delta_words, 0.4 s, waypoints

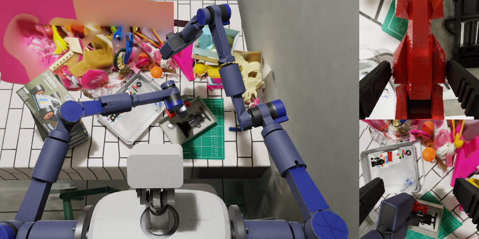R -31 1008 584, -37 92 10, 72 22 66, 66. L -4 1232 435, 12 99 6, 50 -1 -87, 50. Camera 1317, 0 96 29, 100 0 0

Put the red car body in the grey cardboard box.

R right 0 tipaway 0 open 1 L right 71 up 5 near 50 ccw 5 close 16
